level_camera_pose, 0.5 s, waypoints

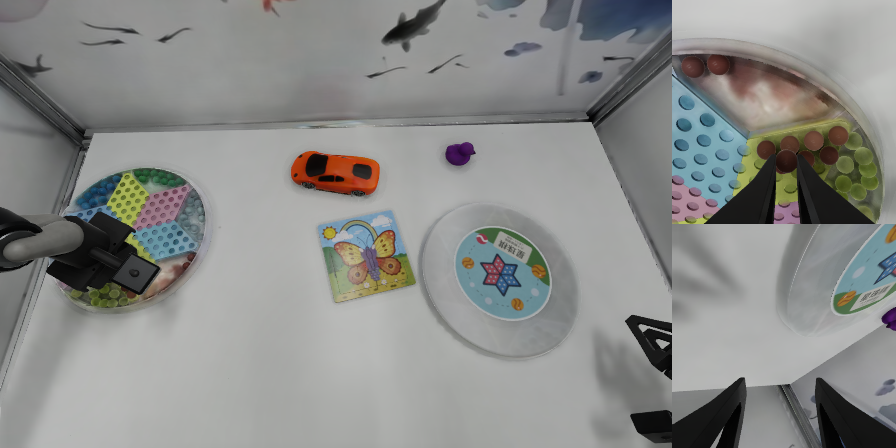R 455 466 33, -8 72 69, -80 -46 38, 44. L -329 500 132, 6 100 -4, -43 -1 -90, 13. Camera 551, 1 92 39, 100 -1 0
R614616258492572569420454538044 L418625283506600496457499410013

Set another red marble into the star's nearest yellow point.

R614617258493572569419455538045 L413624284503600498469499405009
